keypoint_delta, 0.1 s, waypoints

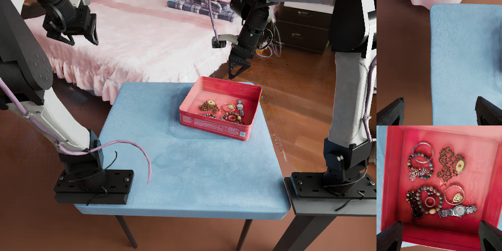R 132 376 648, -31 95 2, 22 5 97, 70. L -297 252 609, 2 89 46, 100 0 -4, 63. Camera 562, -2 69 72, 100 3 0

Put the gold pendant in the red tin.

R505483495504502500511500508 L501500500503500500494499500
